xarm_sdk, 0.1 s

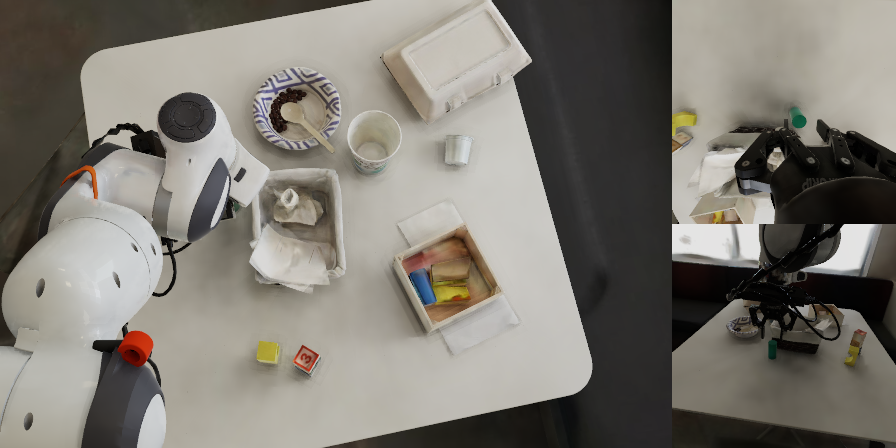R 554 53 85, 2 1 -100, 89 45 3, 54. Camera 249 -211 1311, 23 6 -97, 25 -97 0
arm.set_servo_cartesian([554.1, 52.8, 85.0, 178.4, -0.1, 116.8])
arm.set_gripper_position(524)

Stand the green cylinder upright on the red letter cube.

arm.set_servo_cartesian([557.2, 51.4, 65.1, 180.0, 0.0, 113.7])
arm.set_gripper_position(518)
